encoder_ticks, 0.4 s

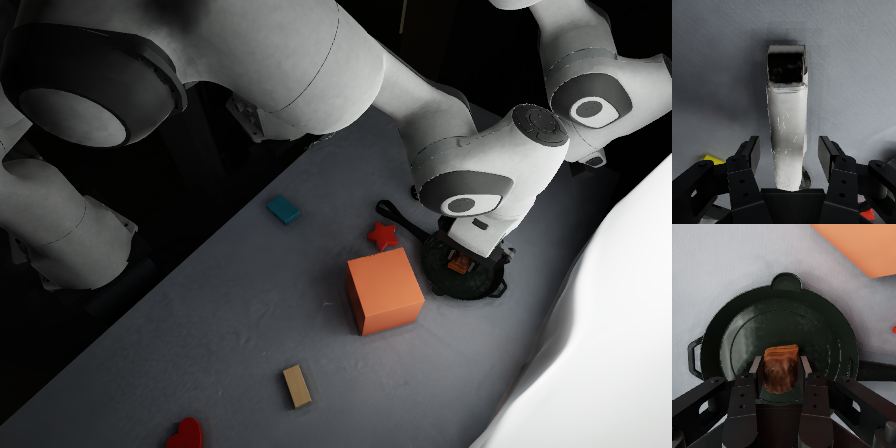R joints 30 46 13 -90 -13 134 88, 524 210 44, 0 0 -100, -100 -10 0, 31. L joints -13 39 36 -109 -26 110 -50, 468 401 46, -43 -22 -87, 64 -76 -12, 51. Camera 585 -200 701, -36 39 -84, 73 68 0
2387,2573,2199,1022,1899,3577,3052,31,1897,2496,2452,806,1751,3294,1484,51

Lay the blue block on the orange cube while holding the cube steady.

2394,2581,2193,1026,1893,3584,3058,46,1860,2420,2478,777,1789,3261,1461,52
